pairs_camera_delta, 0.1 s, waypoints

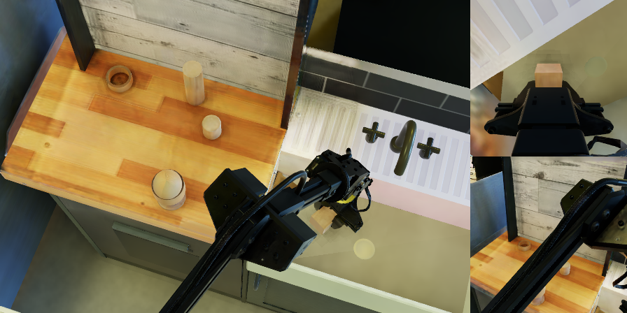R 148 86 1004, -1 39 92, 65 70 -29, 29. Camera 1011, 0 -38 -93

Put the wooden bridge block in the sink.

position x=+6 y=+7 z=+16 rotation rx=+0.3 ry=+0.4 rz=+0.0 grip=-29
